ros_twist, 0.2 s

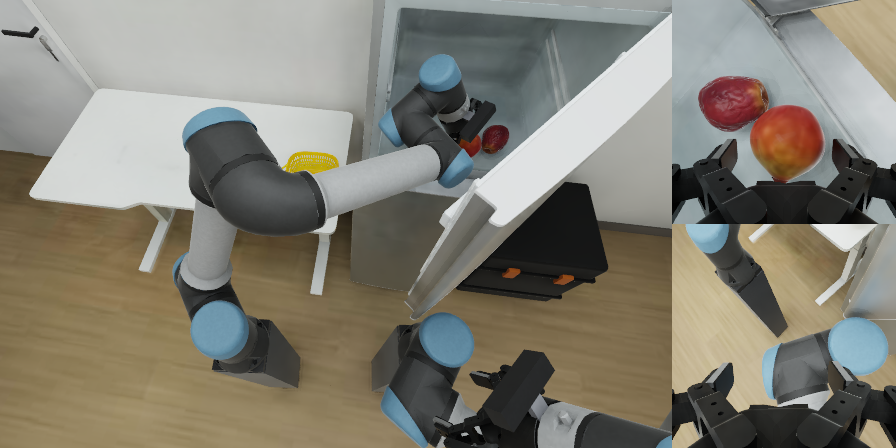R -125 -197 541, 23 40 -89, 69 -71 -14, 85. L 506 -339 403, 16 -49 -85, -67 58 -46, 85. Camera -140 -18 1116, 47 2 -88, 4 -100 -1

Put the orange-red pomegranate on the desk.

right_twist: {linear: {x: 0.000, y: 0.000, z: 0.000}, angular: {x: 0.00, y: 0.00, z: 0.00}}
right_gripper: {position: 0.085}
left_twist: {linear: {x: 0.003, y: -0.018, z: -0.031}, angular: {x: 0.00, y: 0.00, z: 0.00}}
left_gripper: {position: 0.085}
